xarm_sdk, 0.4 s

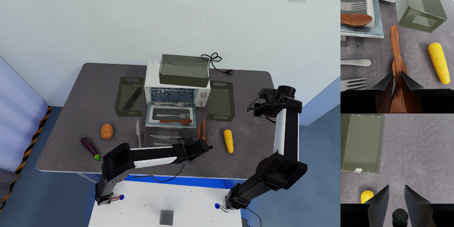R 390 -421 208, 49 0 -87, -2 -100 0, 24. L 267 -138 88, 64 -37 -67, -15 -92 37, 13. Camera -90 8 939, 52 0 -85, 4 -100 2
right.set_servo_cartesian([390.1, -420.9, 207.9, -179.8, -29.0, -1.0])
right.set_gripper_position(232)
left.set_servo_cartesian([267.0, -138.2, 87.5, 151.1, -40.0, 10.3])
left.set_gripper_position(122)

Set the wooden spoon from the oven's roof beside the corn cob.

right.set_servo_cartesian([389.9, -420.8, 207.9, -179.7, -29.0, -1.1])
right.set_gripper_position(234)
left.set_servo_cartesian([245.9, -188.4, 63.1, 149.4, -40.0, 10.0])
left.set_gripper_position(0)
